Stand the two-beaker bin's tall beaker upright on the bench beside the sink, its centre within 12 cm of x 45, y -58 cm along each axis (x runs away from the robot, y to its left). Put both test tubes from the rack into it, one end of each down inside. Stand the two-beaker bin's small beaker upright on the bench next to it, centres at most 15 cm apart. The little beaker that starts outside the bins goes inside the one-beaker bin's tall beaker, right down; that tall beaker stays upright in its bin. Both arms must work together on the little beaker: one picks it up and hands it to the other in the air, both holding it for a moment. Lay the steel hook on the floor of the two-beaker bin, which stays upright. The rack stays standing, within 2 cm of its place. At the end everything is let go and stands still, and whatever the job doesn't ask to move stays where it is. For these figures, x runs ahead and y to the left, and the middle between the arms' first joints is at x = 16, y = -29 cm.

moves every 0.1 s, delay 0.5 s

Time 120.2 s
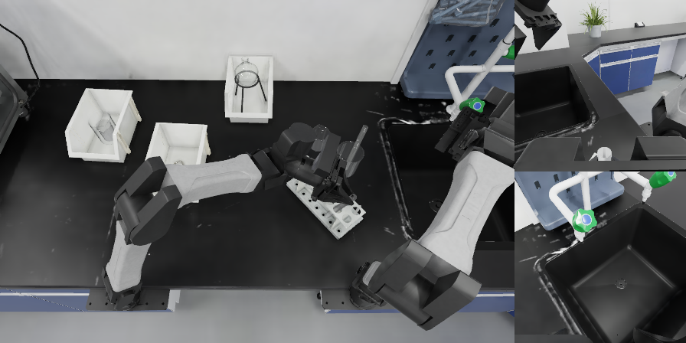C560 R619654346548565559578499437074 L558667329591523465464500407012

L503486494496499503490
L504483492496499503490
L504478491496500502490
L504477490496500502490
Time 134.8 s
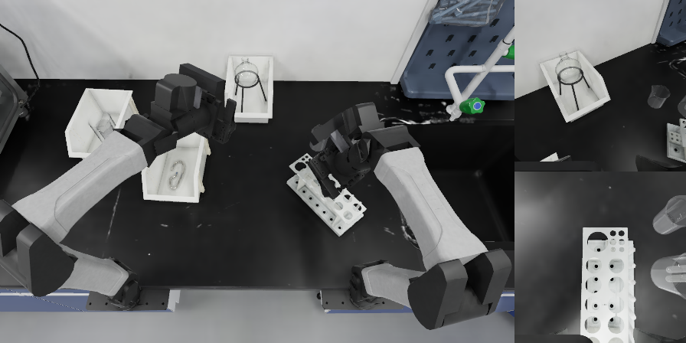C560 R552676343474591532577500564074 L478651378547550573585497447074

R500507510502504499500
R500508510502504499500
R500510510502504498500
R500509509501504498500
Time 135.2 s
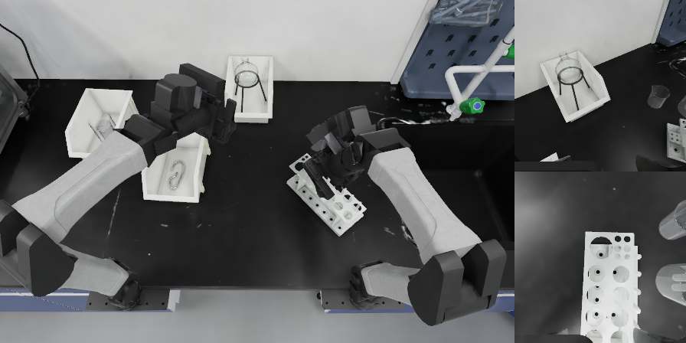C560 R550680344473591532575500566074 L478651378547550573585497447074

R501506508501504498500
R502504508501504499500
R503502507501504499500
R503503506501504499500
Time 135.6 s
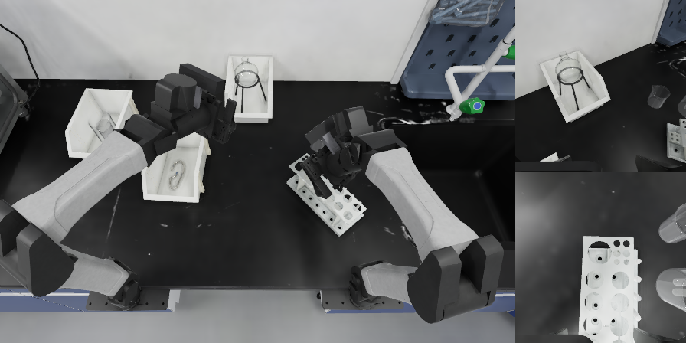C560 R549681346472590533576499565074 L478651378547550573585497447074

R504503505501504498500
R504503505501504498500
R503502504501504499500
R502502503500503499500
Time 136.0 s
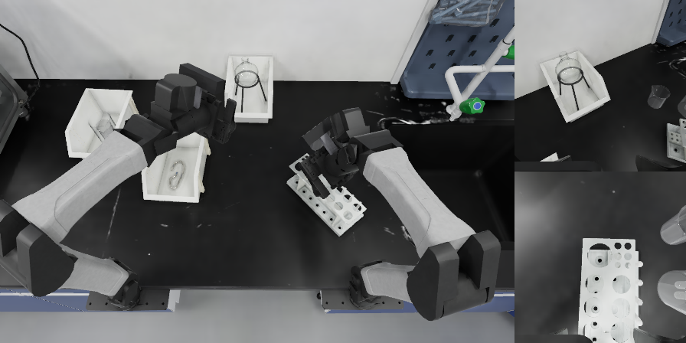C560 R549683347472590533575499566074 L478651378547550573585497447074

R502501502
hold
hold
hold
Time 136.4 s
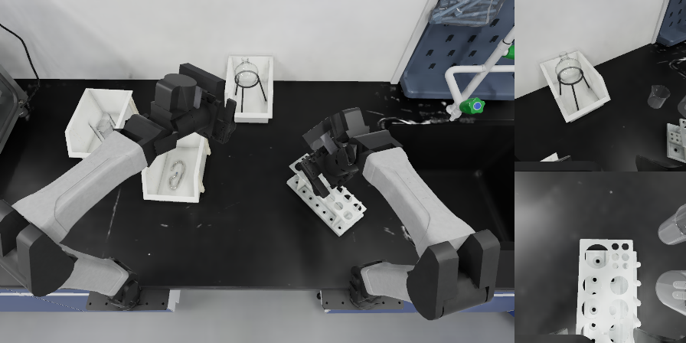C560 R549683347473590534576498564074 L478651378547550573585497447074

hold
R500501500
R500505500
R500506500
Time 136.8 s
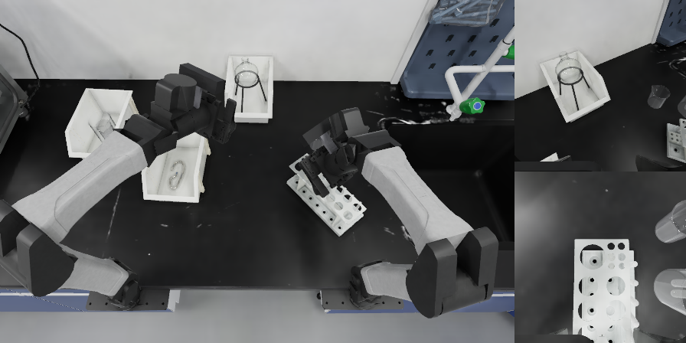C560 R549684348475590535578497563074 L478651378547550573585497447074

R500508500
R500508501
R500507501
R500505501
R500503501
hold
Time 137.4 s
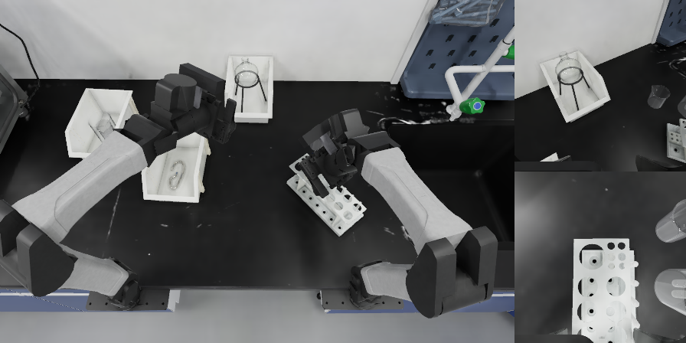C560 R549685348475590535578497563074 L478651378547550573585497447074

hold
R500502499
R500502499
hold
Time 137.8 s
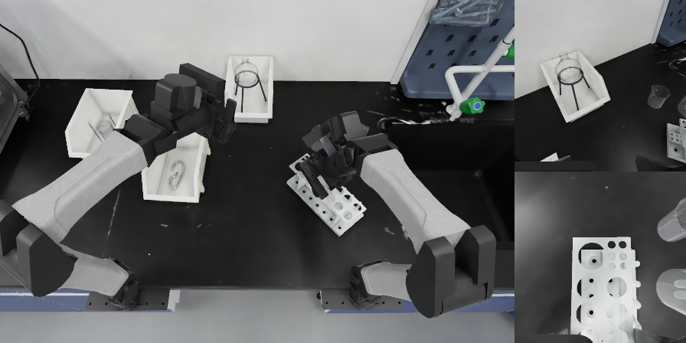C560 R549686348475590535578497563074 L478651378547550573585497447074

hold
hold
hold
R500500500500500500483
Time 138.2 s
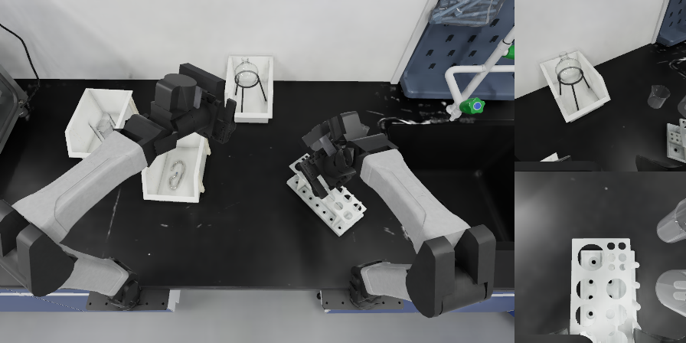C560 R549687348475590535578497563074 L478651378547550573585497447074

R501500500500500500484
R500500500500500500492
R500500500501500500493
R501500500500500500493
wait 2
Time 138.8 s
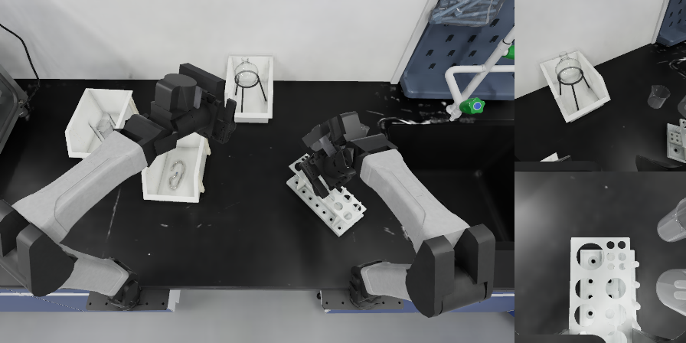C560 R549687348475590535578497563066 L478651378547550573585497447074

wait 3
R498500498500497500490
R495500497500494500490
R492500495500490500490
R490500493500487500490
R490500493500487500490
R488500491500485500490
R486500490499484500490
R487500489499486500490
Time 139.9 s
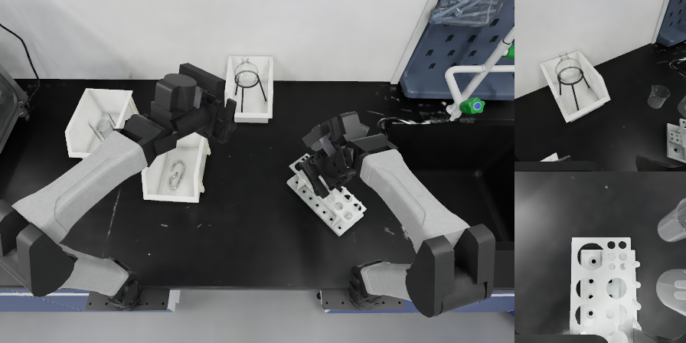C560 R549687348475590535577497563065 L478651378547550573585497447074

R489500489498487500504
R490501489498489500500
R491501490497491500490
R492501490497492500490
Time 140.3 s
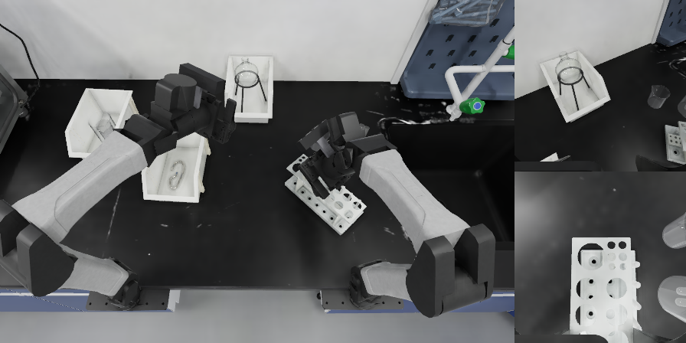C560 R548687348473590534572496569065 L478651378547550573585497447074

R493501490497493501514
R493501490497494501511
R494501490497494501509
R494500491497495501500
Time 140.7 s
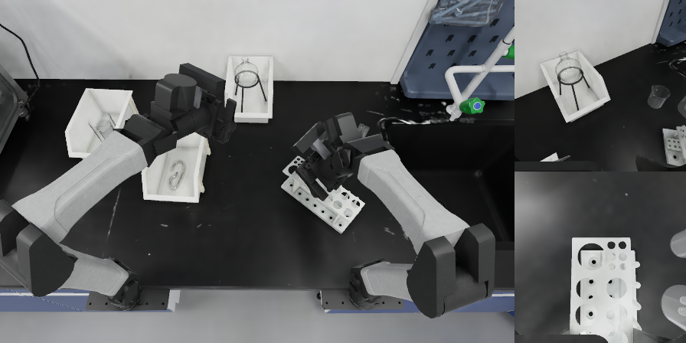C560 R547687348471590533567495574065 L478651378547550573585497447074

R495500491497496501500
R497500493497498500500
R498500495
R499499497
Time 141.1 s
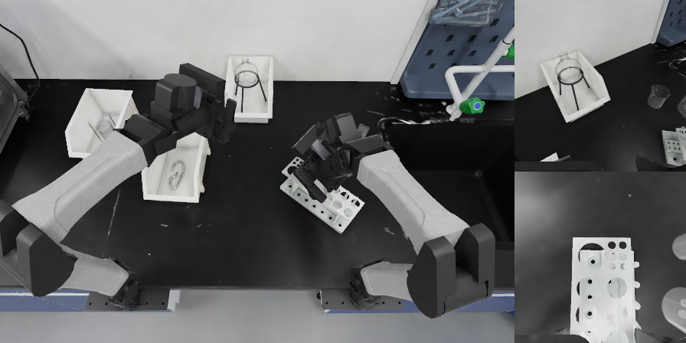C560 R546687348470590532565494576075 L478651378547550573585497447074

hold
R500498501
R500498502
R499498503
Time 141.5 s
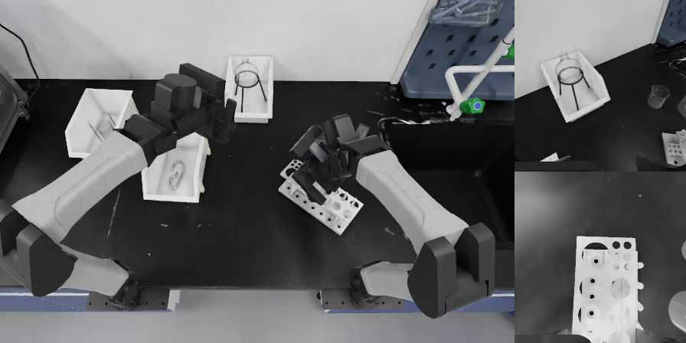C560 R545687347469590529562496578075 L478651378547550573585497447074

R499498503
R499498503
R499498503
R500498503
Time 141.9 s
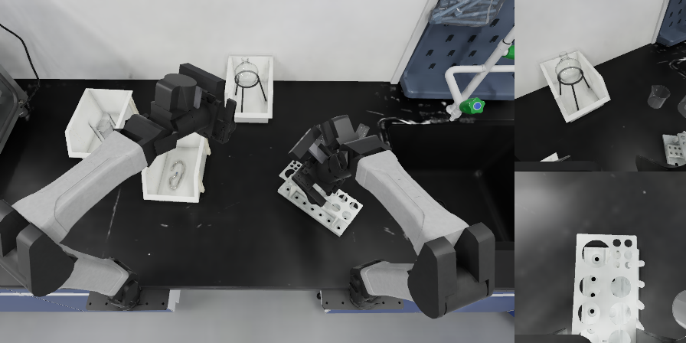C560 R545687346469591528562497579075 L478651378547550573585497447074

R500498503
R500497503
R500497503
R500498503
R500498502
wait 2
R502484497500501500500
R503468493500502501500
R503458494501505502500
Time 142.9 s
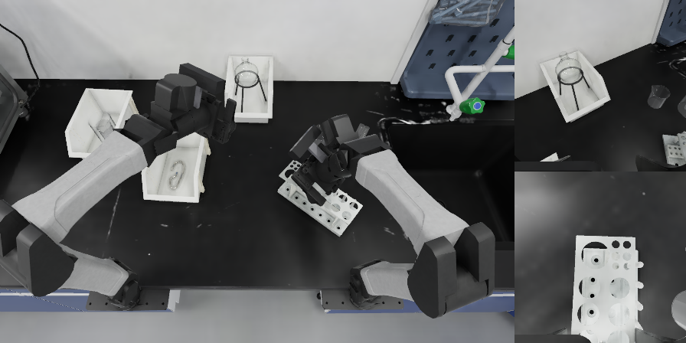C560 R545687346468591528562497579075 L478651378547550573585497447074

R504458493502507503500
R506460493507515508500
R507459494513521513500
R508459491516523515500
R509461492516523515500
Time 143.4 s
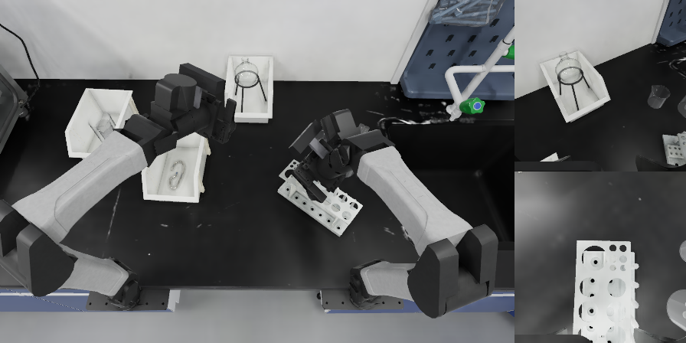C560 R544681347468590529563497578075 L478651378547550573585497447074

R507478494510516510500
R507494495503510504500
R506505498499506501500
R506508499499505499500
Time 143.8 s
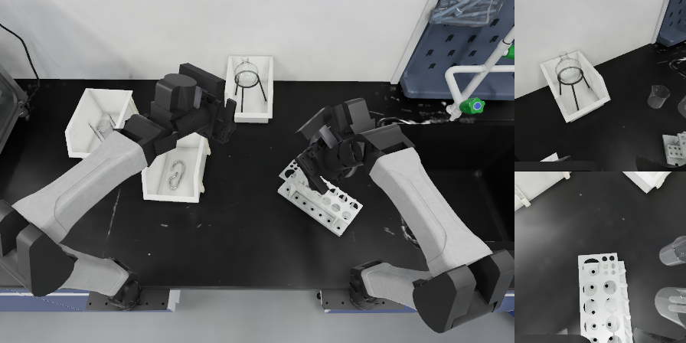C560 R544668346464584541572496570075 L478651378547550573585497447074

R507508500499504499500
R507508500499503499500
R506508500499503498500
R506508500499503498500
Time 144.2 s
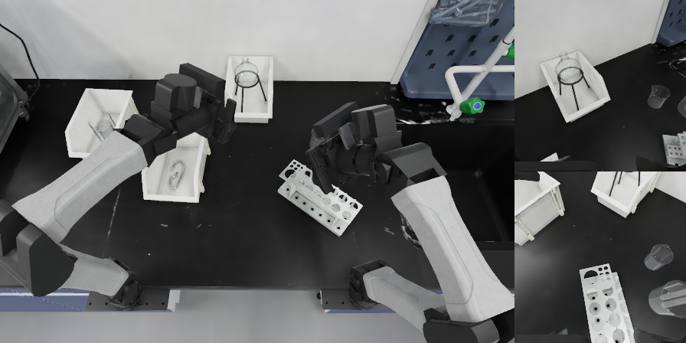C560 R544659342461574555580498560075 L478651378547550573585497447074

R505507499
R504505499
R503501500
R502499501
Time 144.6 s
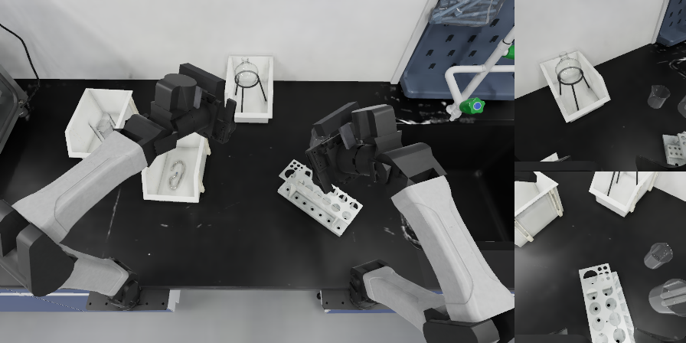C560 R544659342462574555581498558075 L478651378547550573585497447074

hold
hold
hold
hold
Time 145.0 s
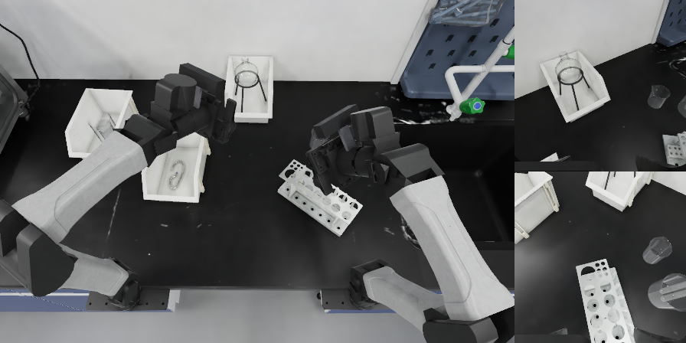C560 R545661342464576554582498557075 L478651378547550573585497447074

hold
hold
hold
hold
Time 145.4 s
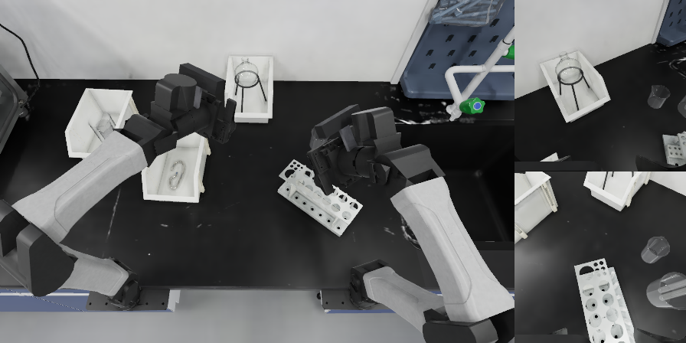C560 R545661342465576555583498556075 L478651378547550573585497447074

hold
hold
hold
hold
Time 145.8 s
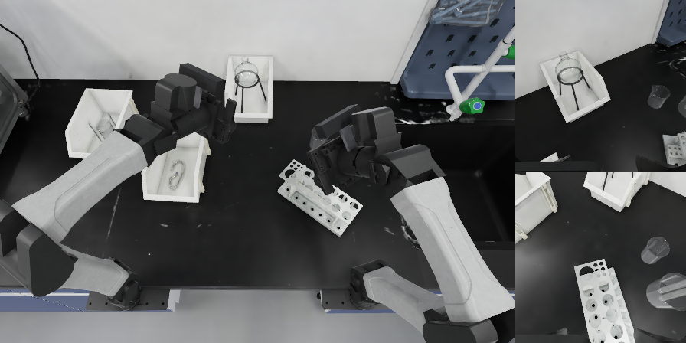C560 R545661342465575555583498556075 L478651378547550573585497447074

hold
hold
hold
hold
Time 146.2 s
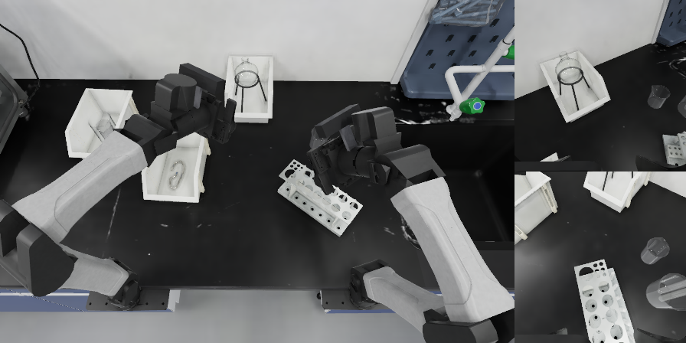C560 R545661342465575556583498556075 L478651378547550573585497447074

done
